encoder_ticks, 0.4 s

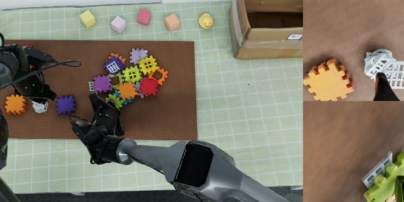R joints 70 145 -104 -61 52 -12, 334 138 32, 72 -1 -69, 61 49 63, 0. L joints 7 111 -68 -1 52 31, 342 331 74, -4 1 -100, -43 -90 1, 30. Camera -3 24 971, 34 -1 -94, -2 -100 0
2841,3701,863,1356,2641,1914,0,2125,3310,1279,2040,2637,2400,30

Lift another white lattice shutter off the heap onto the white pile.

2837,3707,860,1378,2642,1895,0,2155,3331,1330,2029,2559,2397,19
